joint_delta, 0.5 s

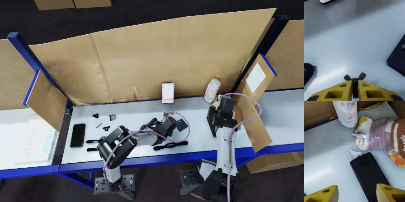R joints -22 58 49 -37 0 0, 276 -341 187, 65 -26 -72, -38 -93 0, 37. L joints -56 102 51 2 -25 -21, 298 -78 53, 69 -25 -68, -39 -92 -6, 6. Camera -158 28 970, 57 -3 -82, -8 -100 -2

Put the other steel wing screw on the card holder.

R500500500500500500501 L431542589502454459494
